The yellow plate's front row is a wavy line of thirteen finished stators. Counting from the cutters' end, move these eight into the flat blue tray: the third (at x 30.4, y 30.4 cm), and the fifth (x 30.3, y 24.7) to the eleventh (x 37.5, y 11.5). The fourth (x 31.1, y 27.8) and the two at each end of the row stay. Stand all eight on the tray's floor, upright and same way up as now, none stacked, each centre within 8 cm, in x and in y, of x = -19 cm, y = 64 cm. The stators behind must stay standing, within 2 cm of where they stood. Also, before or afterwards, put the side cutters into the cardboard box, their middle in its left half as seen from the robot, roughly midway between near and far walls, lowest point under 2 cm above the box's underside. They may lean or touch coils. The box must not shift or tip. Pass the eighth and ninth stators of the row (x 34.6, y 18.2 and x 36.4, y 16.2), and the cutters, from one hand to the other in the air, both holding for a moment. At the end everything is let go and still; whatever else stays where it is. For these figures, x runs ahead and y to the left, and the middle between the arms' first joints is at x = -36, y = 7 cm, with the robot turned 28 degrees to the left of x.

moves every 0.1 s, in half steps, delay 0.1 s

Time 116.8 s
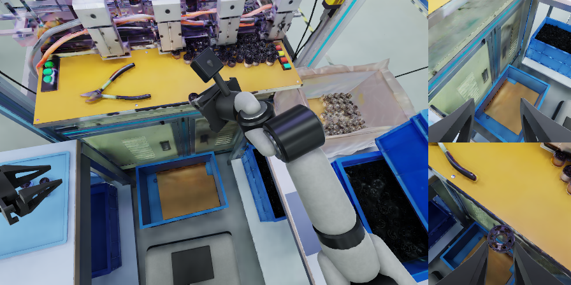C567 R492602318437562547559499581024e566586225 L419620277559554560572499430043e393537179

R465500457500474500500 L541460520502524500500
R460498452500468500500 L548462515500530500500
R465498457500474500500 L540464516500522498500
R465500457500474500500 L539458520502522498500
R459500449500468500500 L546460515498530500500
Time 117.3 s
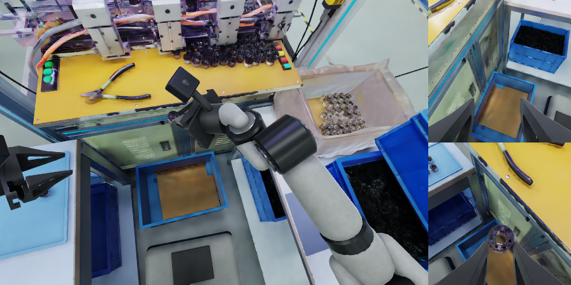C567 R483602307427562530538500592024e570582226 L429611281570553548556500417043e393537182

R465500457498474500500 L540466516500524500500
R471502462500476498500 L539462520502524498500
R462502452500470498500 L546468513500530500500
R467502459500474500500 L540474514500522498500
R467506469500474500500 L539476518502522498500
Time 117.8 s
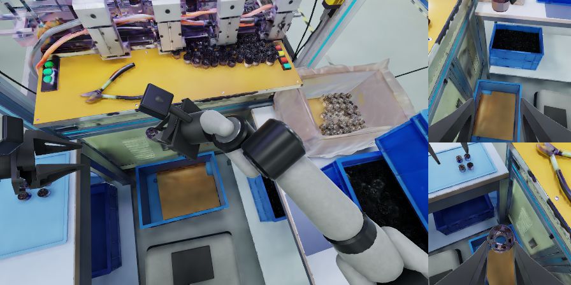C567 R472601294422561511514500599024e572578229 L440603284579553530536500407043e394539187

R464510473500472498500 L541490510498526500500
R463506471498476498500 L539490509498524500500
R464502485500484500500 L535496509500516500500
R467504494502488500500 L527508509500508500500
R467506492500490500500 L526514503498508500500
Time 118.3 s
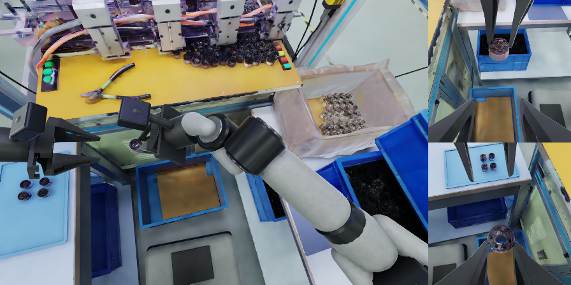C567 R465603290422562497496500600024e570575233 L448602286583553518520501402043e396544193

R471504492498492502500 L524514501498508500500
R476502496500492502500 L518512499498506500500
R480502496500494500500 L517510497
R483504493500494500500 L513510496498504500500
R485502495 L511510498
